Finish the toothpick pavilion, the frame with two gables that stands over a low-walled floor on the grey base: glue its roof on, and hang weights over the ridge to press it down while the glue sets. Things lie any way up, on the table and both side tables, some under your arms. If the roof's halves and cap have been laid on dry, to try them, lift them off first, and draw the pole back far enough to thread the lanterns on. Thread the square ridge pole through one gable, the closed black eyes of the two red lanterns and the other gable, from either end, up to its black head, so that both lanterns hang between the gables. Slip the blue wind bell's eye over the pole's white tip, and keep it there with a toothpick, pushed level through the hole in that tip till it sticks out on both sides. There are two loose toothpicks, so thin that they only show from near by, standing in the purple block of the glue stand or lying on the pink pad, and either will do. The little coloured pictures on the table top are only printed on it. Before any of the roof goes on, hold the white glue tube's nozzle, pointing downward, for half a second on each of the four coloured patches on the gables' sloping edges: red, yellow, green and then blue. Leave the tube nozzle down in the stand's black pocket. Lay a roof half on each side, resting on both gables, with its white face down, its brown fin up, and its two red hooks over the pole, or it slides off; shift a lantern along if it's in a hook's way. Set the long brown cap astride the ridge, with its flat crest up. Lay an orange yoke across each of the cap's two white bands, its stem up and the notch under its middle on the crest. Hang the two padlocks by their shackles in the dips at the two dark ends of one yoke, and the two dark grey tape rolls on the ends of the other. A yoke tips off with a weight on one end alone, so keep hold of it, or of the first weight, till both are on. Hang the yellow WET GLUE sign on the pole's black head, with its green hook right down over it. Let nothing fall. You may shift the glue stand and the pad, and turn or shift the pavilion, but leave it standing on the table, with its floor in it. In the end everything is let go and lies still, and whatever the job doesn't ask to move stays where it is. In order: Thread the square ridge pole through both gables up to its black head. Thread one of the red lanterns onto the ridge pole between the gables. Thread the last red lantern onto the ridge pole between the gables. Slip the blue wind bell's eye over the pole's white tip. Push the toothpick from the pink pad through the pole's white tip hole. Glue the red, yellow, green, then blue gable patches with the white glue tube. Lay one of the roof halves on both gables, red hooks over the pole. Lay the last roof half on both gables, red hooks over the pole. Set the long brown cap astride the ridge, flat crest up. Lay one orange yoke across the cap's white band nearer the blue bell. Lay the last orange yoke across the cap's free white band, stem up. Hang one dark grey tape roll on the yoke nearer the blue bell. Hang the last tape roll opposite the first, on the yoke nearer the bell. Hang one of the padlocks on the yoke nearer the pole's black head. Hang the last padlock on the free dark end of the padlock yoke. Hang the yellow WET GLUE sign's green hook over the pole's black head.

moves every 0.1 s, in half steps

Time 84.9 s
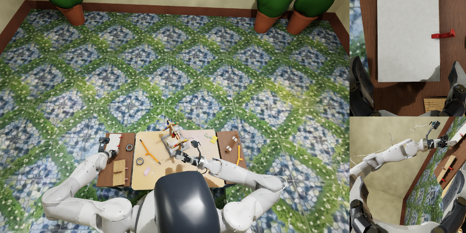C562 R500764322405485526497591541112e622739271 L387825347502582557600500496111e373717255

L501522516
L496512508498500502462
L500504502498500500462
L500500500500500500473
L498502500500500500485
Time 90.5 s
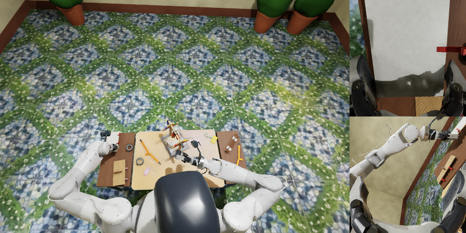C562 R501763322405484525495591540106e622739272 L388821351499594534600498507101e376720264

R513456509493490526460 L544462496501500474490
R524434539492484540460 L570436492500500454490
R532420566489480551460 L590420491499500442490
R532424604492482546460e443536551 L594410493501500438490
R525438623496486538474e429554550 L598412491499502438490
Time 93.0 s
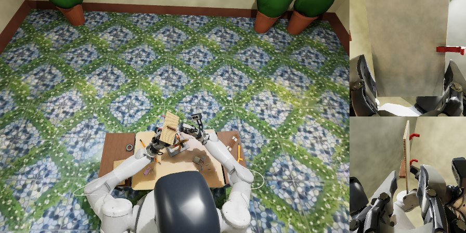C562 R511737358424435511438576521029e595758286 L496724339560426530421440511101e400756269

hold
hold
R486490501500502498500
R474478501
R466466496502502494500
R462462498500502492500
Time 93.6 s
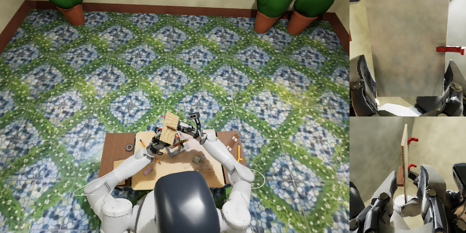C562 R505733359423438513441578521029e596757286 L496724339560426530421440511101e400756269

R468464496500502494500e502496502
R474472495e498502500
R490482499500502500471
R496494498500500500471
R500498498502500500484
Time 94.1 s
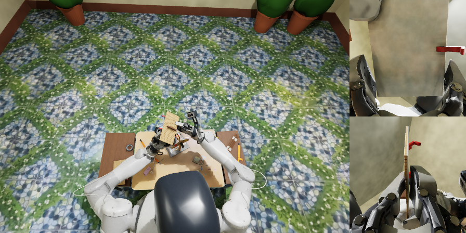C562 R501728358422440514443579522004e596756287 L496724339560426530421440511101e400756269

hold
hold
hold
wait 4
L500500500500500500520
L500500500500500500520
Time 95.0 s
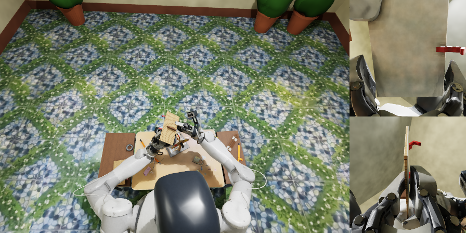C562 R501728358422439514443579522004e596756287 L496724339560426530421440511102e400756269

L500500500500500500516
hold
hold
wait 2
L486516495
L473532487
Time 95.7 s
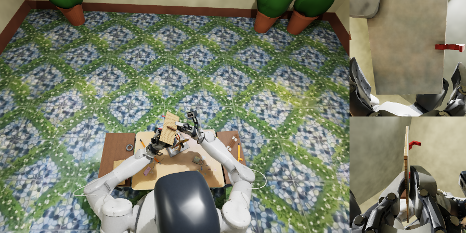C562 R501728358421440513443579522004e596756287 L495724338560426529421440511118e400756269

L461548486506500506460
L455552484513502513460e488504471
R512510493490494493497 L456542492527506527460e485492491
R521520487481490483497 L460532498540510534460
R541536474470484472497 L464520506546512538460
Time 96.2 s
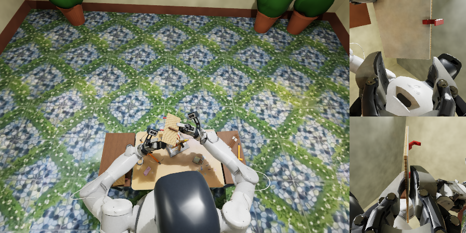C562 R504732357416448515449585510004e602754284 L486736334576435508435424501055e396753267

R552544463460478464497 L468518506546512540463
R560548459456478462497 L482514507548512539478
R556546457458478462497e564462455 L496512508548512539491
R556548457458476462497e550464461 L514504507546512540500
R558544461458476462497 L524502505546514540500
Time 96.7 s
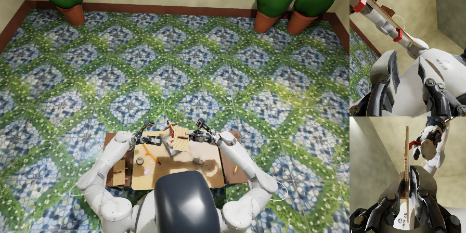C562 R517744348402482511479593470004e618745274 L484740334592466479461411475026e395745277

R554540465462480466497 L536498504548516537500
R548536469466482470497 L546496508548514537500
R533526478477486477497 L558492505546516538500
R521516489485492487497 L564490505546516538500
R512506495494498494497 L570488502548516537500e531434560
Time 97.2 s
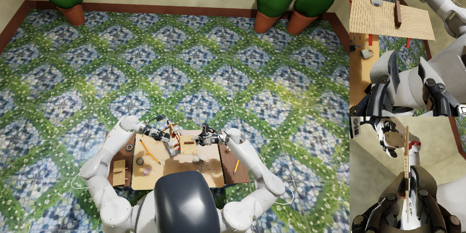C562 R526752341400506498506583445004e622738272 L496741335592512462487420442026e400735291

R506504500 L570488502548516537500e535426560
L564490501542516536500
L558490501538516532500
L540494500527510523500
L526494499517506513500e515452519
